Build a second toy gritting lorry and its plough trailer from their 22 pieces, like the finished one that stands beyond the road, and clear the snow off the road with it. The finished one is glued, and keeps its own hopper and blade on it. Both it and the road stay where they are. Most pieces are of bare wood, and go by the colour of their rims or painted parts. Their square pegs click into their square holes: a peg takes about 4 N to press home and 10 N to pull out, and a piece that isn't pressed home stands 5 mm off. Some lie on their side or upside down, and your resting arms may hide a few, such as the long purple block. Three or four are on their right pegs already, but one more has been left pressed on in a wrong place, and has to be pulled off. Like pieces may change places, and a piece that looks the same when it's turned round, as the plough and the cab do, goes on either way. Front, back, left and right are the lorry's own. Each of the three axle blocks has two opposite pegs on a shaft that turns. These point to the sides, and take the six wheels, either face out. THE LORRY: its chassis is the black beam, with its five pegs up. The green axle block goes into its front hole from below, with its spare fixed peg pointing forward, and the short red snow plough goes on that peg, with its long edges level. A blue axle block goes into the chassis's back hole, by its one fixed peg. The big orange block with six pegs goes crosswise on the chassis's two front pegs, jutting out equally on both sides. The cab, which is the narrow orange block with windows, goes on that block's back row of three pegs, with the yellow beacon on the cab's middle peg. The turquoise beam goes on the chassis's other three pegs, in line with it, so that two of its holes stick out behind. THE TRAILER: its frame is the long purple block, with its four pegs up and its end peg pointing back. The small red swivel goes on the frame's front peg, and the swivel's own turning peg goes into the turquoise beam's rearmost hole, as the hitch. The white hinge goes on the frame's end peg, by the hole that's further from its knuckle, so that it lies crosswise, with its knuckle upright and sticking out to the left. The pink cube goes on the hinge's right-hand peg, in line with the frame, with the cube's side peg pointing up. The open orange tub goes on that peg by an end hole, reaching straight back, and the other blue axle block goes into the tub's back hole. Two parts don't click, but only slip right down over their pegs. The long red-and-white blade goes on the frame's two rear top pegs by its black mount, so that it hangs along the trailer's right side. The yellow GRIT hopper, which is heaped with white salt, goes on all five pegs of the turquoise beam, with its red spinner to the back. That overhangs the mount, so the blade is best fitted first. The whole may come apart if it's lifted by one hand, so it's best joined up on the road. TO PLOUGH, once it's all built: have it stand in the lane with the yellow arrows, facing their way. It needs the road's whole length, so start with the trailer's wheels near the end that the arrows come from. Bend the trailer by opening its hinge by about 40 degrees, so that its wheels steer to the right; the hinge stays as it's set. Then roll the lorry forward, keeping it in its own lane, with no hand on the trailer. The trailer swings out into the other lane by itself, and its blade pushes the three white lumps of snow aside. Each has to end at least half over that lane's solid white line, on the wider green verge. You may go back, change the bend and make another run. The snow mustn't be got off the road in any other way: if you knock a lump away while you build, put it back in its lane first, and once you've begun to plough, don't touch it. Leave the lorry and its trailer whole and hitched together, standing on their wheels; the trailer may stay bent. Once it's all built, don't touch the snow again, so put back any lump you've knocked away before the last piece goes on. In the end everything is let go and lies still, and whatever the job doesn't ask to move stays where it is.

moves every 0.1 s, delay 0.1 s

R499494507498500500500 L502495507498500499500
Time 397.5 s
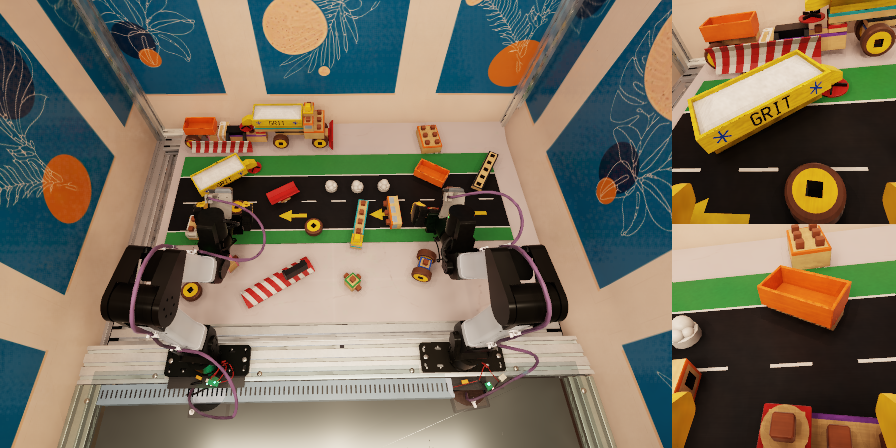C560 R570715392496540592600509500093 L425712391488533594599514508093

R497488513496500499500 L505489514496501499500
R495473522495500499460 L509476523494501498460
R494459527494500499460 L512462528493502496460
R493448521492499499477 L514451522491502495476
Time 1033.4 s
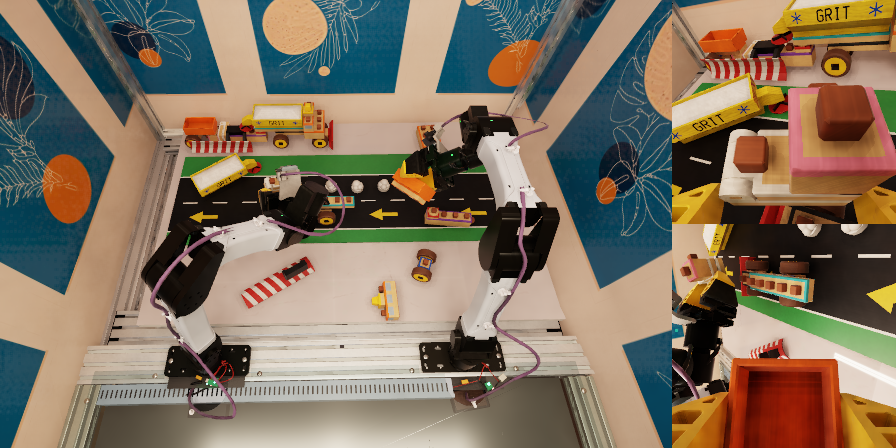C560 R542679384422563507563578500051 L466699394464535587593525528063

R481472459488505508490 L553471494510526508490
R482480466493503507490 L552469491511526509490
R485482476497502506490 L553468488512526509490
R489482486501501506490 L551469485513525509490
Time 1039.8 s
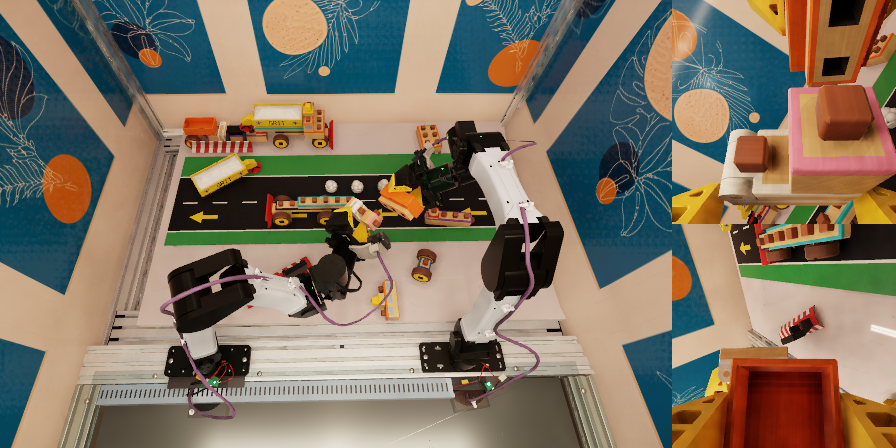C560 R534680373417556499556582486051 L513684364528495596552584489063

R494490496502498506490 L504492499502503496490
R494487496502498506490 L504492499502503496490
R495484497503498506490 L504492499502503496490
R495485497503498506490 L504492499502502496490
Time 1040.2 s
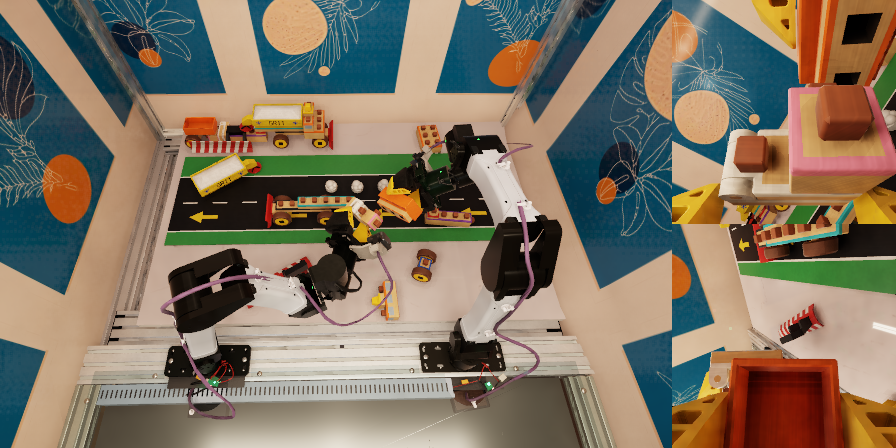C560 R533681373417555498555582486051 L514684364529495596553584489063

R496485497503498506490 L504492499502502496490
R496485497503498506490 L503493499502502496490
R496485497503498506490 L503493499502502496490
R496485498503498506490 L503493499502502496490
R496485498503498506490 L503493499502502496490
R497486498503499505490 L503493499502502496490
R497487499503499504490 L503493499502502496490
R497488499503499503490 L503494499502502497490
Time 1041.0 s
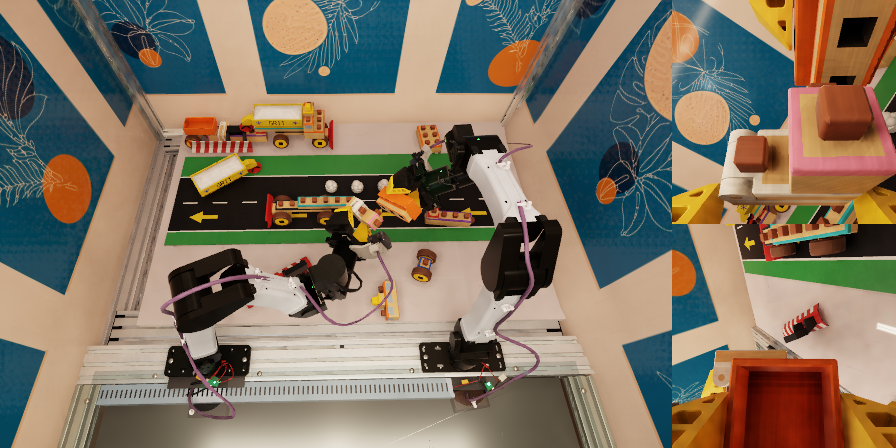C560 R533680373416554498553584487051 L514683364529494595554583489063

R498488499503499503490 L502496500
R498488499503499503490 L502497500
R498488499503499503490 L502499500
R498488499503499503490
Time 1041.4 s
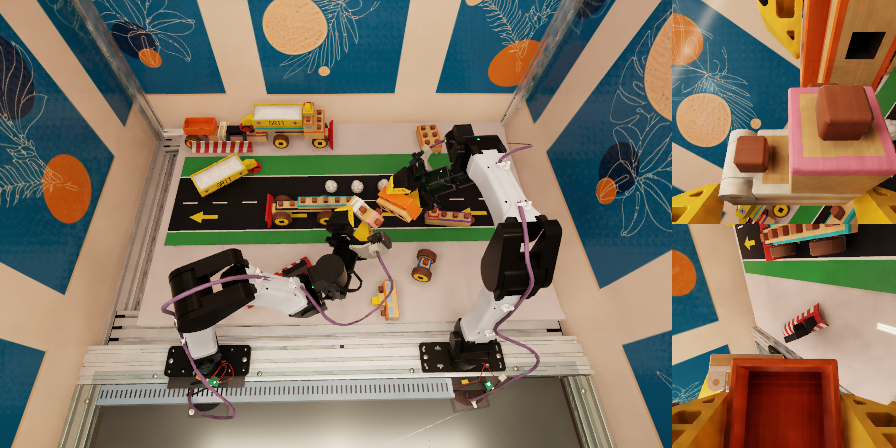C560 R533680373416554498553584487051 L514682364530492595555583489063

R498488499503499503490
R498489499503499503490
R498489499503499503490
R498489499503500503490
R498489499502500503490
R498489499502500502490
R499489498
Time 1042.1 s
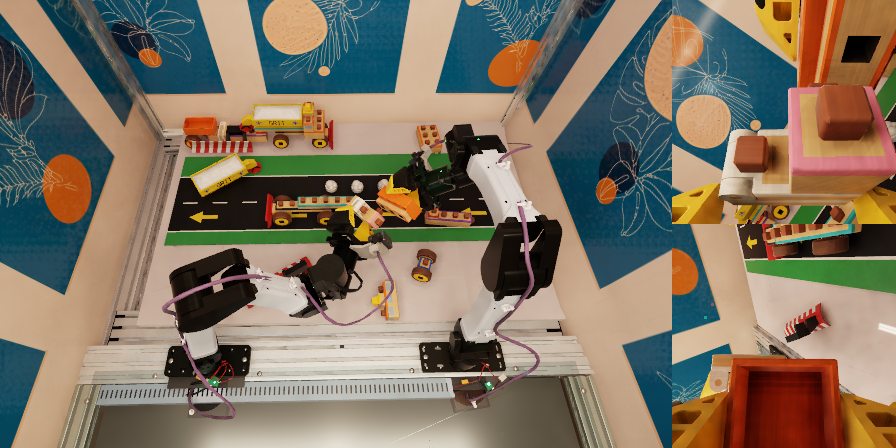C560 R533680373415553498553584488051 L515682364531492595555583489063

R499490498502500502490
R499490499502500502490
R499483493504502499490
R501477486505504496490
R501477486505504496490
R502482488504503496490
R502493493502503497490
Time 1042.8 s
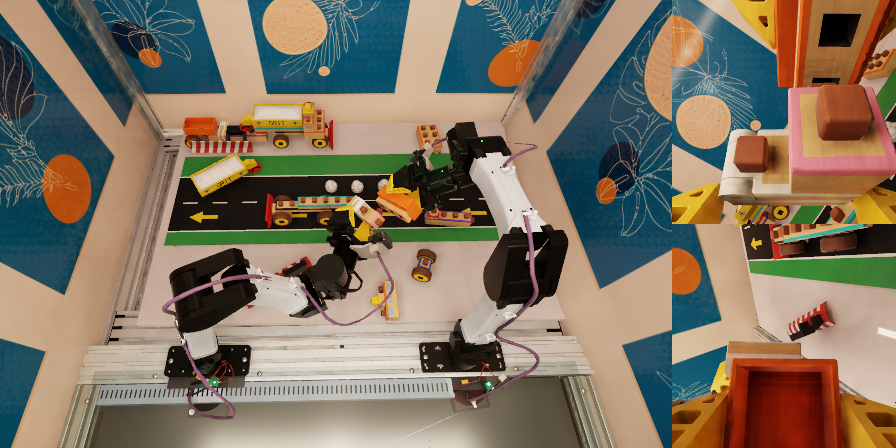C560 R532674370416554502553584490051 L515682364531492595555583489063

R502500496500502497490
R502499497500502497490
R502496497502501497490
R502495497502501498490
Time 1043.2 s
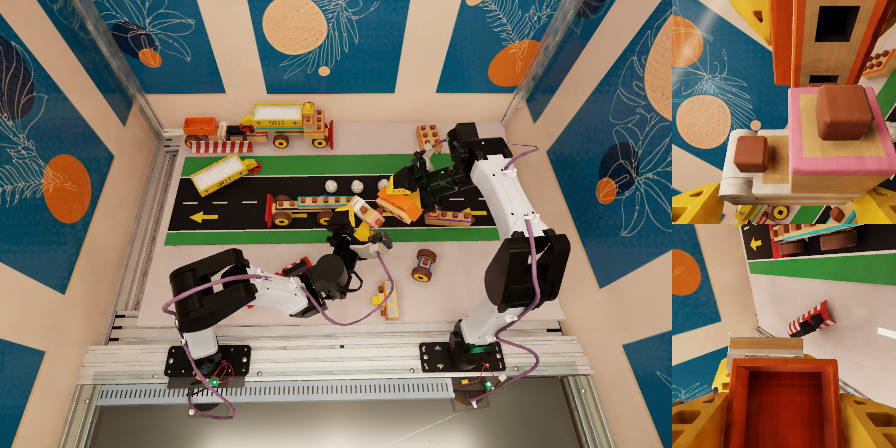C560 R532675370416554501554584489051 L515682364531492595555583489063

R502495497502501498490
R502495498502501498490
R502495498502501498490
R502495497502501498490
R502495497502501498490
R502495498502501498490
R502495497502501498490
R502495498502501498490
R502495497502501498490
R502495497502501498490
R502495498502501498490
R502495497502501498490
R502495497502501498490
R502495497502501498490
R502495498502501498490
R502495498502501498490
R502495497
R502495497
R502495497
R501495497
R502495497
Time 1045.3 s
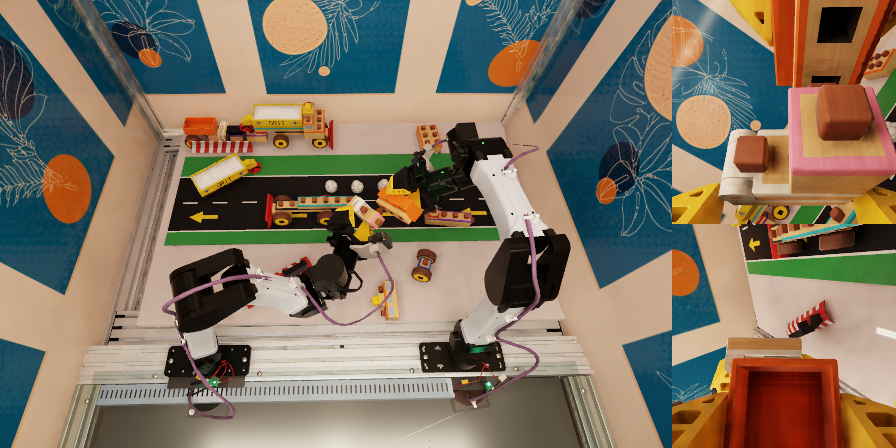C560 R532675369416555501554583489051 L515682364531492595555583489063

R501495498
R501497499
R501498499
R501498499
R499499497
R497499496502501498490
R498499496
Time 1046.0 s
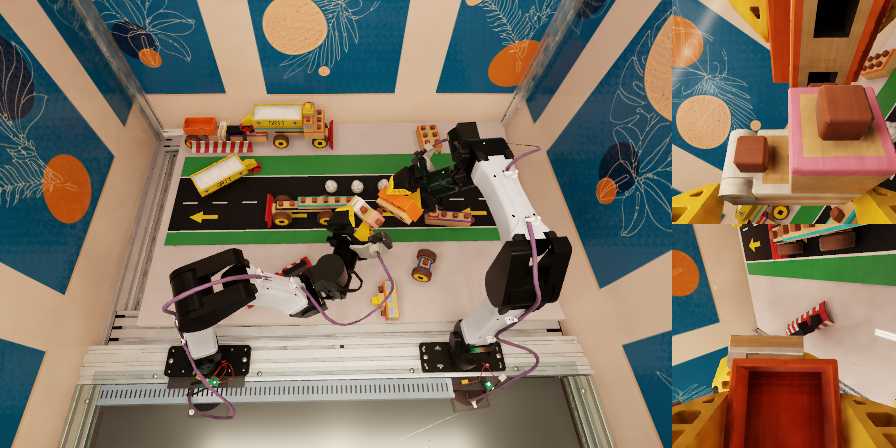C560 R532675369417555502555583489051 L515682364531492595555583489063

R499498498
R501498500
hold
hold
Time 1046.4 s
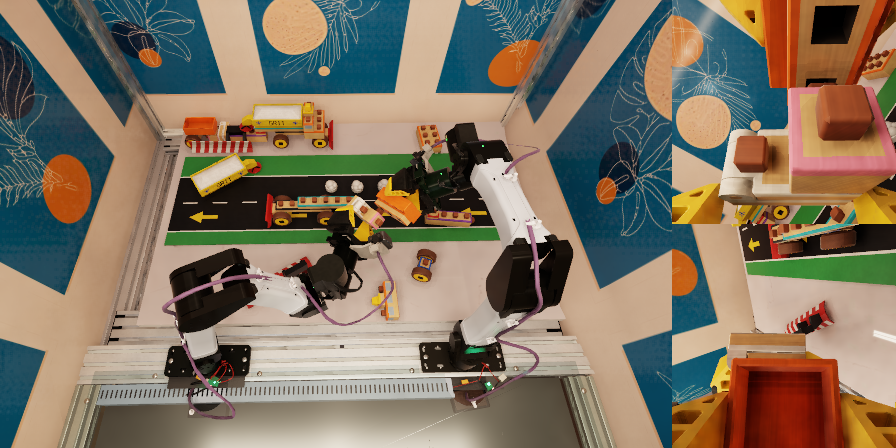C560 R531675368417556503555583490051 L515682364531492595555583489063

hold
hold
hold
hold
hold
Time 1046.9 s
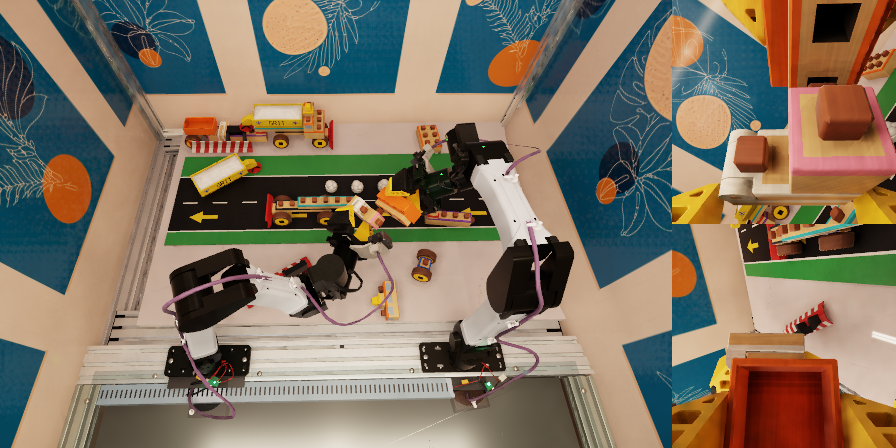C560 R532675368417556504556582490051 L515682364531492595555583489063

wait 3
R499501499
R498501498499501501490
R497501497
R497500498
